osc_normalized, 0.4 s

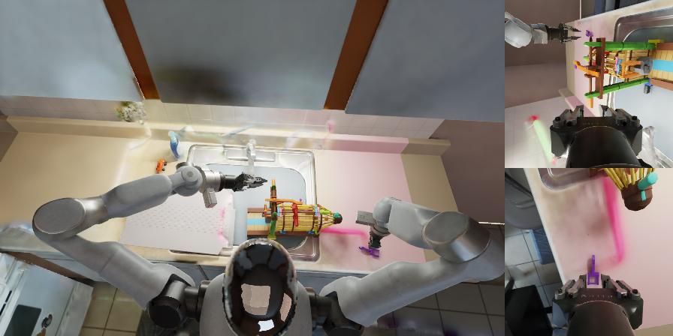R 285 -444 78, -3 -14 -99, 97 -24 1, 27. L 428 -2 269, 28 -83 -47, -3 48 -87, 29. Camera -95 11 1228, 52 3 -85, 6 -100 1

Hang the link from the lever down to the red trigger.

[-0.006, -0.021, -0.126, 0.001, -0.001, 0.002, 0.48, 0.000, 0.000, 0.000, 0.000, 0.000, 0.000, 0.39]
